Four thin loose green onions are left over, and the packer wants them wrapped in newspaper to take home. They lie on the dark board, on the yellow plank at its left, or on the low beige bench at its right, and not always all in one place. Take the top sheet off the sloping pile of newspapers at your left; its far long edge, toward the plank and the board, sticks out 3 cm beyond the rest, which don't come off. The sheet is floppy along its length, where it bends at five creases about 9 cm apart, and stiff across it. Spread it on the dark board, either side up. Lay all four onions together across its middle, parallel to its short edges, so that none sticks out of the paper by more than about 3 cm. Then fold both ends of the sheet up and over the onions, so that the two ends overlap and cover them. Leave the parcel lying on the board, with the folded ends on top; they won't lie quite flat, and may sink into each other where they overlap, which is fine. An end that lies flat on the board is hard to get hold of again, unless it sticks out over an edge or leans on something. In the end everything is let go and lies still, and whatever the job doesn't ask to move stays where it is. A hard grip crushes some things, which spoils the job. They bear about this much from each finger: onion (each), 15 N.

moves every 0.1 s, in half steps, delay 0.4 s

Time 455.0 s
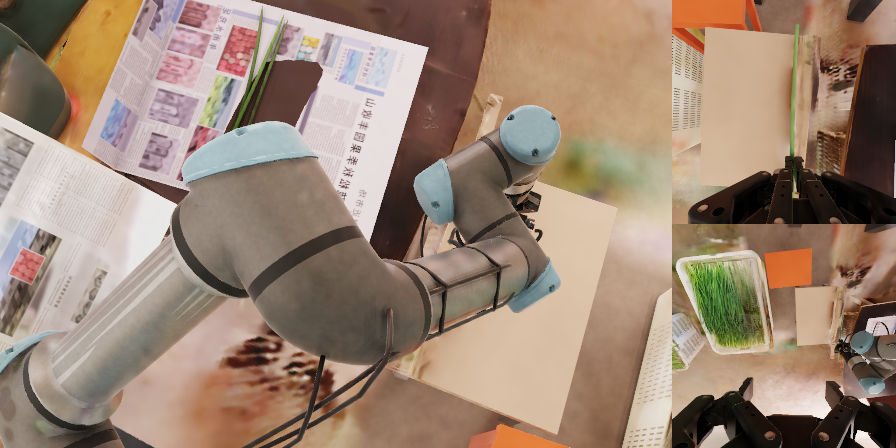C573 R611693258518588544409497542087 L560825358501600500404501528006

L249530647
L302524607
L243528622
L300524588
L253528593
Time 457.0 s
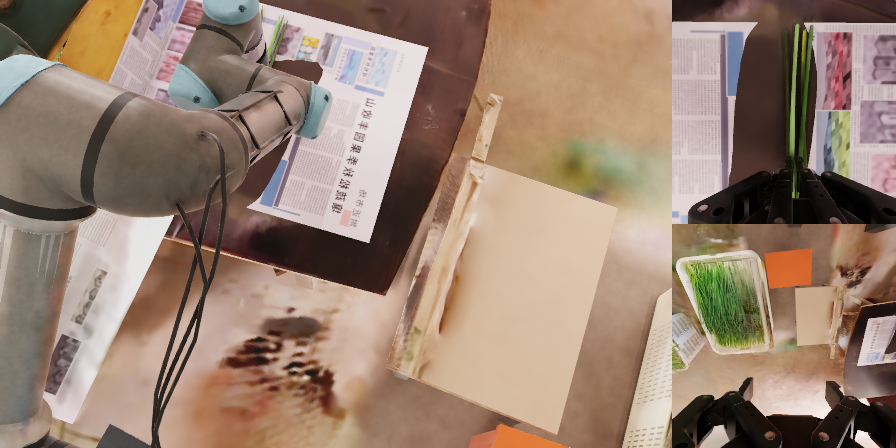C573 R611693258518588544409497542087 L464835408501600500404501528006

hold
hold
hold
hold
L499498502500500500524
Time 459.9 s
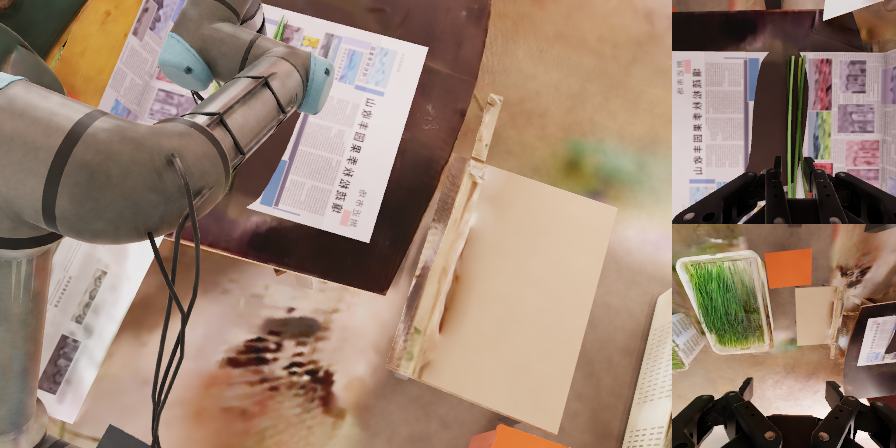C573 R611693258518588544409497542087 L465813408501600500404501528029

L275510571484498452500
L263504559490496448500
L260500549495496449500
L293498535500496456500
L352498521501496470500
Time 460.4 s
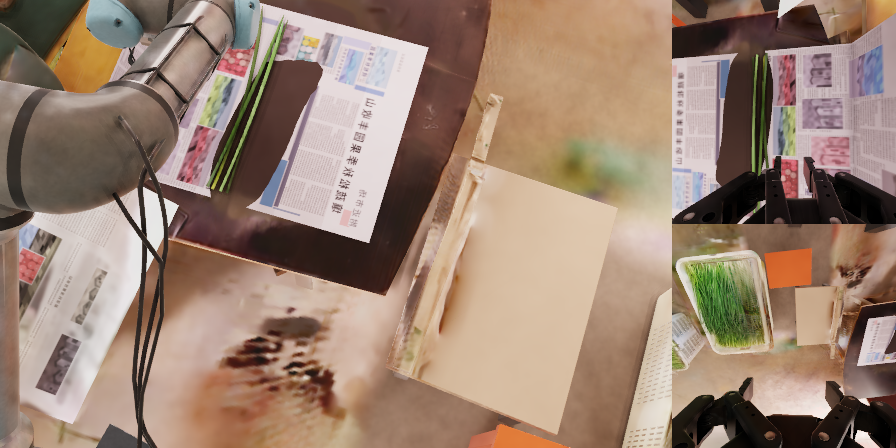C573 R611693258518588544409497542087 L441815419518598489406520528029

L409500510501498482500
L451502504501498491500
L476502502
L488504500
L494504499
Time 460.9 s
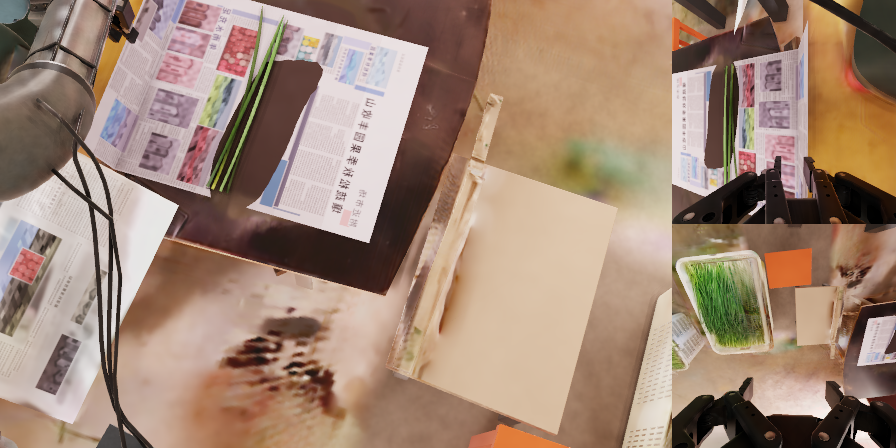C573 R611693258518588544409497542087 L410815426540591487413542525029

L497504498
hold
hold
hold
hold
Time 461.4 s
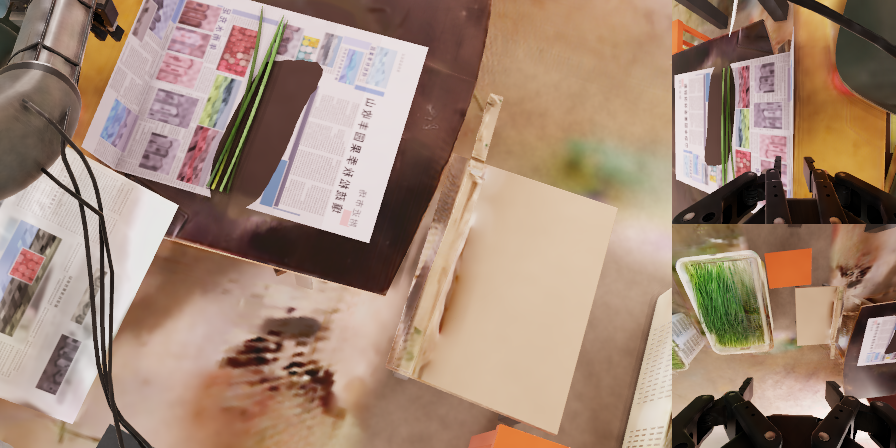C573 R611693258518588544409497542087 L406814426542590487414544525029

hold
L513524498499500497500
L532568493499500495500
L541590489497500494500
L537580489
L526558492
L515532495
L508516498
L504508500
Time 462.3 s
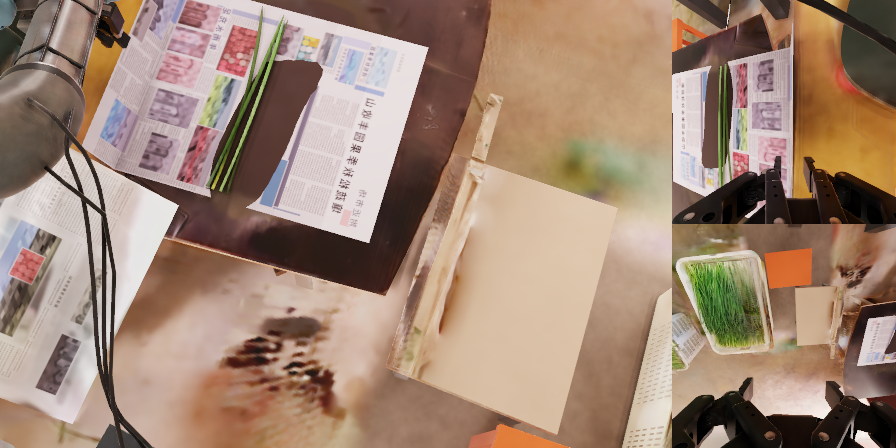C573 R611693258518588544409497542087 L408821426544589487415546525029

L503504499
hold
hold
hold
L500498500500500500470
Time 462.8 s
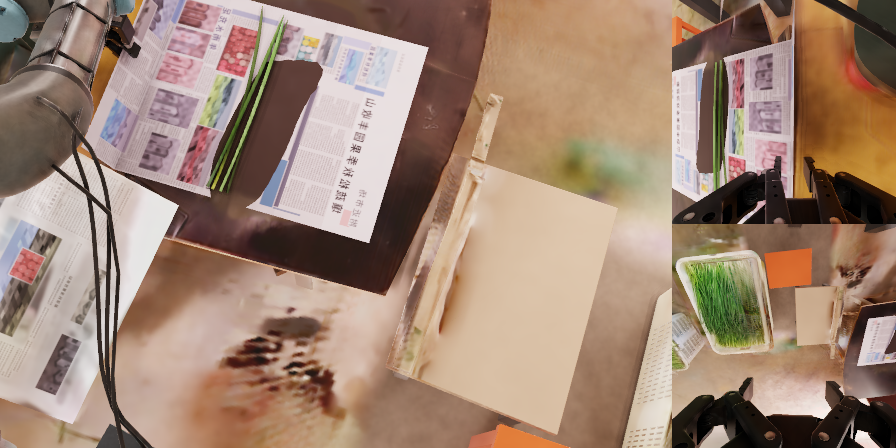C573 R611693258518588544409497542087 L411826425545588486415547524029

L500498500502500501470
L500498500502500501470
hold
L499496502500500500483
L498494503
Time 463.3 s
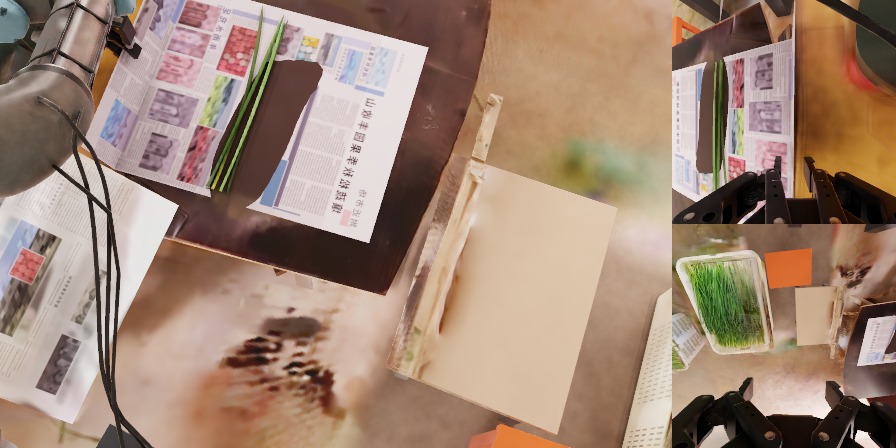C573 R611693258518588544409497542087 L411826425545588486415547524029

L498494503
L499496502
hold
hold
hold
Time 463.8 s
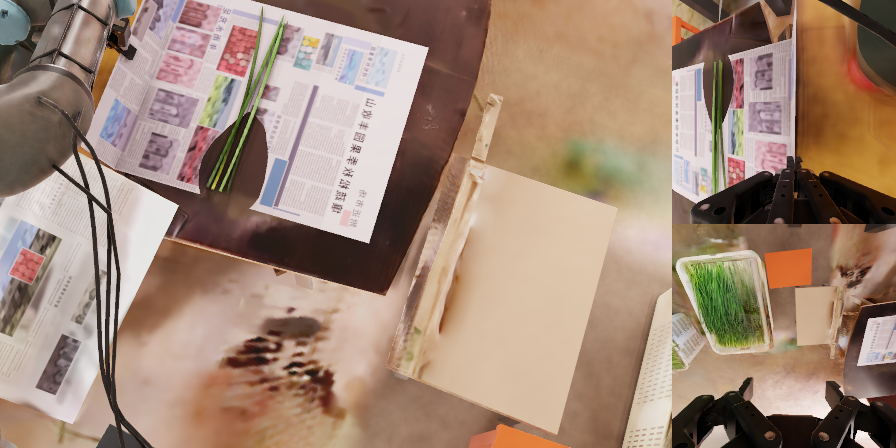C573 R611693258518588544409497542087 L411827424545588486415547524002

L506474497506500513498
L512448495510502527498
L524450491511502529498
L534458489508502526498
L540474486507500520498
L545486487505500515498
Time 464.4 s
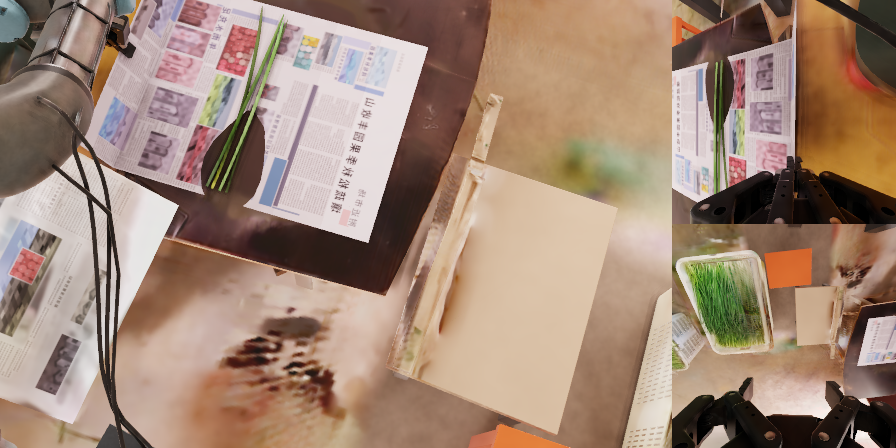C573 R611693258518588544409497542087 L411825425544589486415546525002

L547492486505500512498
L548496484503500511498
L548498484503500511498
L539498488502500508498
L539500488502500508498
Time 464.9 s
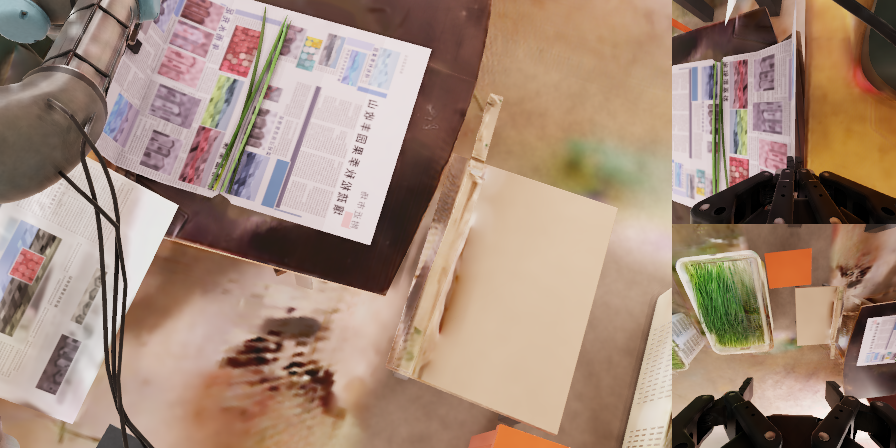C573 R611693258518588544409497542087 L416819423532594490410534527002

L539500488502500508498
L543500486504500509498
L546500485503500511498
L547500486503500511498
L548500484503500511498
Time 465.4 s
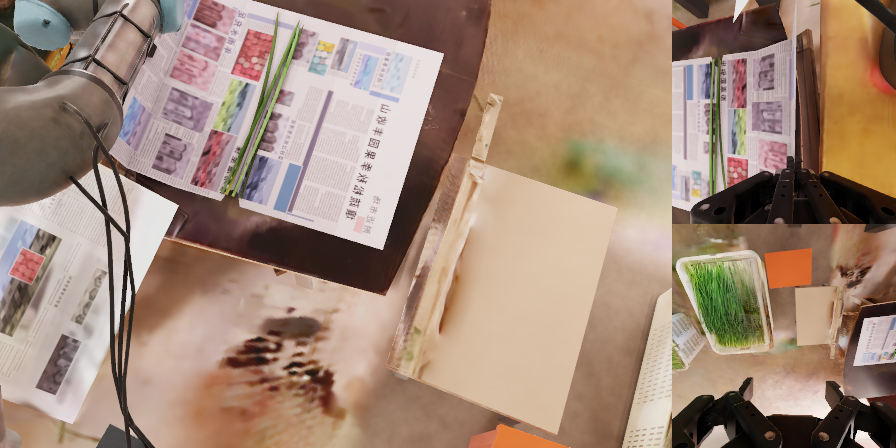C573 R611693258518588544409497542087 L422819421527596492408529528002

L548500484503500511498
L543500486502500508498
L543500486502500508498
L545500487502500508498
L546500485502498508498
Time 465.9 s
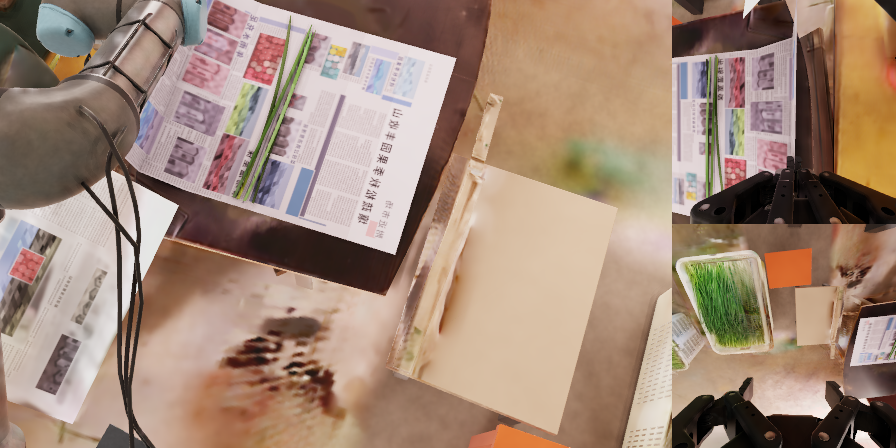C573 R611693258518588544409497542087 L428818420522597493407523528002

L547500486504498509498
L548500484504500509498
L548500484503500511498
L548500484503500511498
L543500486502500508498
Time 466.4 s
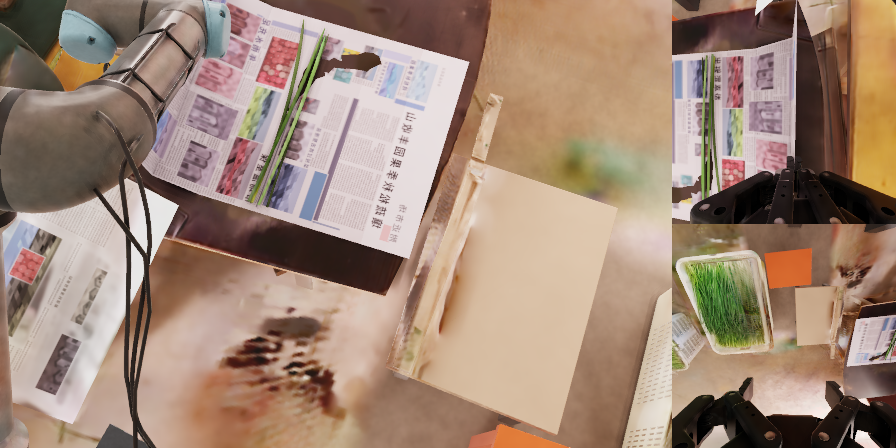C573 R611693258518588544409497542087 L435818418518598494406519528002

L555470481505500519498
L568438479507500527498
L588416472512500539498
L602404467515500550498
L594422469515500546498
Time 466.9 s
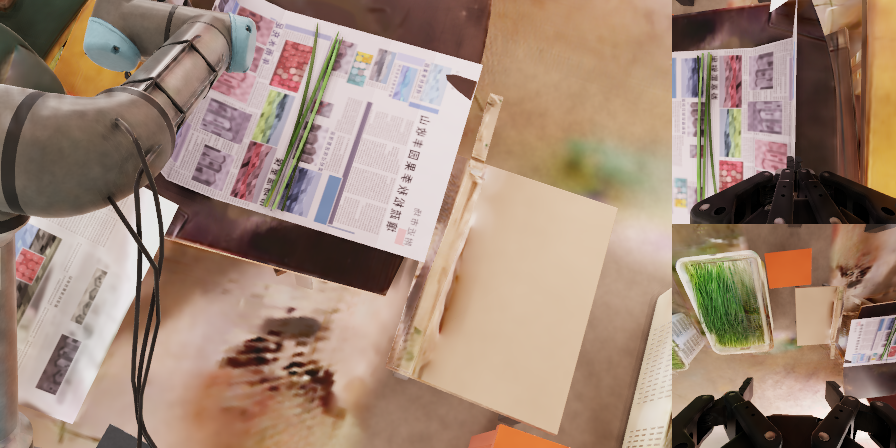C573 R611693258518588544409497542087 L442818415513599496405514528002

L580442472512500539498
L564462477512500532498
L555474481507500527498
L549482482507500525498
L544486484506500522498
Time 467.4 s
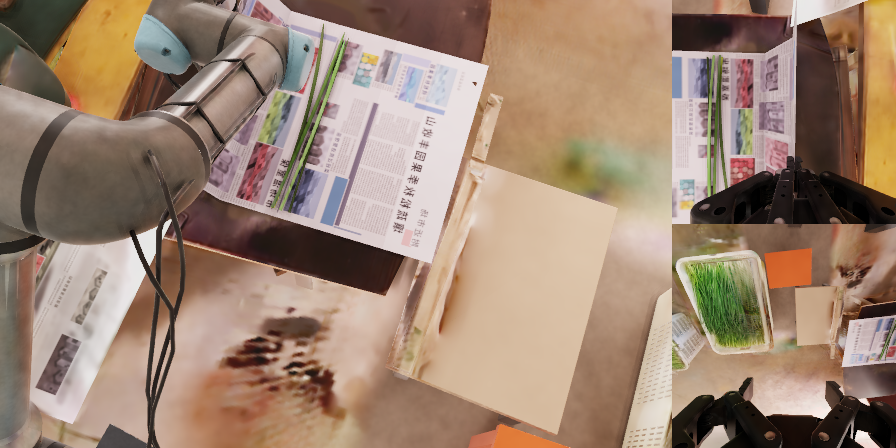C573 R611693258518588544409497542087 L454807412493600502404493529002

L544490484506500522498
L544494484507500520498
L544496484507500520498
L546498485507500520498
L546498485506500522498
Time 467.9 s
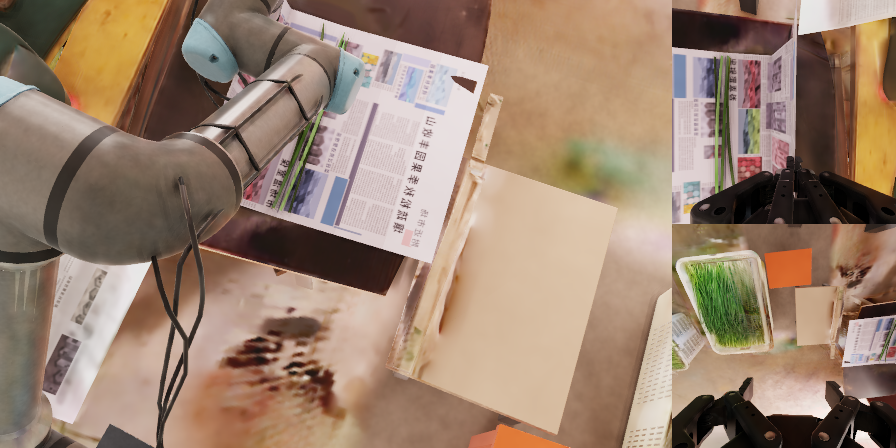C573 R611693258518588544409497542087 L463802409479598506407478528002

L546500485506500522498
L535500488504500516498
L535506488504500516498
L535510488504500516498
L539514485505500519498
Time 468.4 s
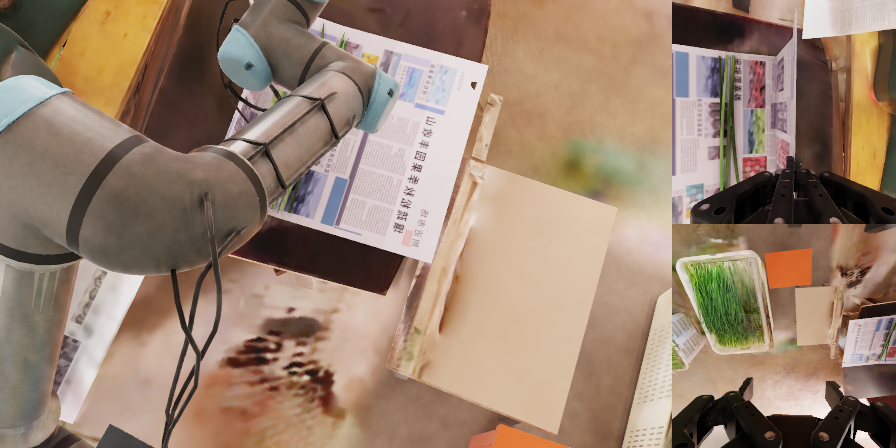C573 R611693258518588544409497542087 L469801407469595509409467527002

L541516485505500519498
L543516486506500522498
L546516485506500522498
L535514488504500516498
L534518489504500516498
